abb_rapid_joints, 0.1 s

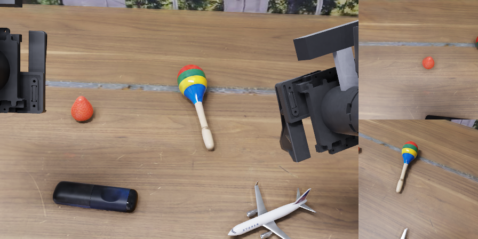R joints 12 74 62 -30 -11 -10, 336 -153 178, 67 34 -66, 45 -89 0, 73. L joints 0 74 72 -42 0 -1, 338 253 217, 72 1 -69, 2 -100 0, 74. Camera -121 1 704, 67 4 -74, 6 -100 0
T_ROB_R: MoveAbsJ [12.2,73.7,62.0,-30.4,-11.0,-10.1], vmax, fine, tool0;
T_ROB_R: g_MoveTo 72.8;
T_ROB_L: MoveAbsJ [0.3,73.8,72.1,-42.2,-0.4,-0.6], vmax, fine, tool0;
T_ROB_L: g_MoveTo 74.0;

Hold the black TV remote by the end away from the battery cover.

T_ROB_R: MoveAbsJ [16.0,78.3,58.6,-25.5,-16.1,-14.7], vmax, fine, tool0;
T_ROB_R: g_MoveTo 73.4;
